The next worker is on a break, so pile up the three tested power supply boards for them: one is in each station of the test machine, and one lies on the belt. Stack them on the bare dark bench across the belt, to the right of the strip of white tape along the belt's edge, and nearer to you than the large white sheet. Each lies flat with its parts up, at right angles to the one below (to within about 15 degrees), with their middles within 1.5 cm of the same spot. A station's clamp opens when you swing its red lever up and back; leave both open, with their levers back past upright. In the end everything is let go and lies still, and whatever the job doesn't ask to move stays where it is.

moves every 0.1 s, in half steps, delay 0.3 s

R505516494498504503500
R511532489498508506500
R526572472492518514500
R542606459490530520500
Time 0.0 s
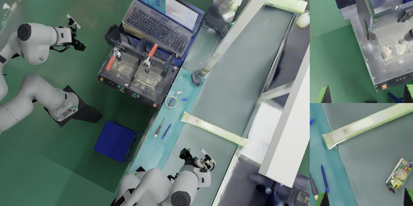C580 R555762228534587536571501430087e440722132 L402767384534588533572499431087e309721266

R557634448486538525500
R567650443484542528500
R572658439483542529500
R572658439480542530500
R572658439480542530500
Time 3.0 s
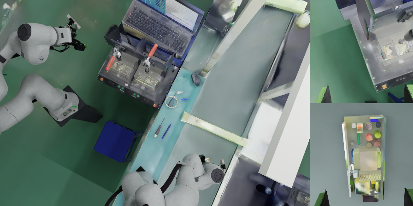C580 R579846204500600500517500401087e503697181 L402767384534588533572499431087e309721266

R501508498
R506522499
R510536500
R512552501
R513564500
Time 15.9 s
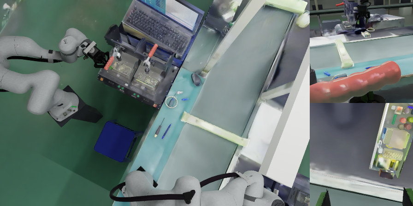C580 R645832179506600505485506401085e535713184 L438793353576502435434501424000e280763355

R403466630510418477500 L509400512498494499500e494490485
R407464631513418477500 L513398523500494497500e499490494
R409464632515420477500 L517400533500494497500
R411466633515420477500 L520402540501494498500
R409470635517422478500 L524404551500494497500
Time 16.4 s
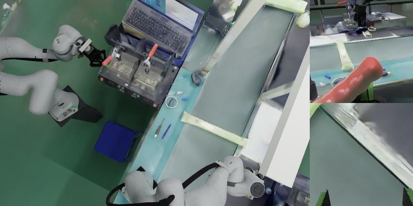C580 R628827206513598514537509408085e519703184 L437780351577506436436499423000e277758348

R408472636519422479500 L529404560500492497500
R408476636522424481500 L534410574500490497500
R407478635525424484500 L541412584500488497500
R405484634528424486500 L544422594501486498500
R401488636530424490500 L546428598502484501500
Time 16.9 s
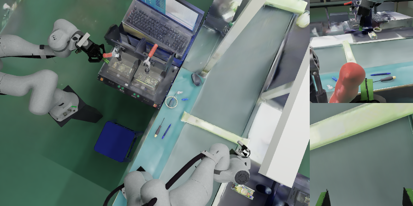C580 R611822233512595530579509440085e508698185 L439768354579509440439500420000e278754347

R395492637534426496500 L547440604502484501500
R394494638538426499500 L547448606502484504500
R396498639542428504500 L547460609502484504500
R400504640542428507500 L549470613502484504500
R408512643544430511500 L549480613504484505500
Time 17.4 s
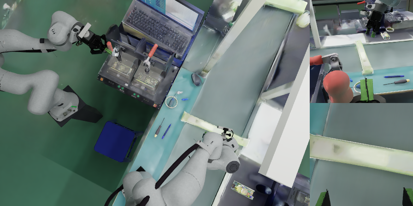C580 R590820259497588547599510487085e504698187 L445760365583511446446500416000e282751352

R411522649546432515500 L548492612504484505500
R413528653548432516500 L546506611504486505500
R414532656549434518500 L544516607502490504500
R414532658549434518500 L541526602502494504500
R413530660550436520500 L537532596504496505500
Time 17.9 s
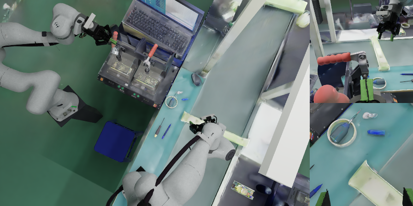C580 R568820279469577556594514532085e507699191 L451758377587515453452500412000e287746357

R415532657548440519500 L533536586506498505500
R416536652545446520500 L528536572508500503500
R421546639538454516500 L520528556508500503500
R424556628532462514500 L513522545506502502500
R430564615526472512500 L509512534507502500500
